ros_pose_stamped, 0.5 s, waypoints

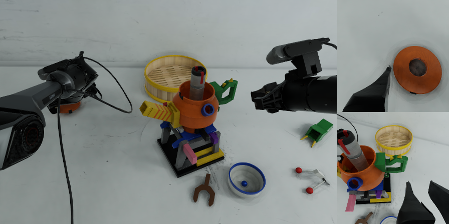R 410 -183 209, 74 32 -59, 39 -92 0, 33. L 597 323 30, 46 46 -76, 70 -71 0, 97. Camera 14 19 515, 74 -1 -67, 0 -100 1
right_pose: {position: {x: 0.4104, y: -0.1835, z: 0.2087}, orientation: {x: -0.874, y: -0.178, z: -0.444, w: 0.090}}
right_gripper: {position: 0.0330}
left_pose: {position: {x: 0.5969, y: 0.3227, z: 0.0304}, orientation: {x: -0.868, y: -0.357, z: -0.320, w: 0.132}}
left_gripper: {position: 0.0969}

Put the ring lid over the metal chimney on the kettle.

right_pose: {position: {x: 0.4103, y: -0.1835, z: 0.2086}, orientation: {x: -0.874, y: -0.177, z: -0.443, w: 0.089}}
right_gripper: {position: 0.0342}
left_pose: {position: {x: 0.6024, y: 0.3294, z: 0.0196}, orientation: {x: -0.868, y: -0.359, z: -0.316, w: 0.132}}
left_gripper: {position: 0.0974}
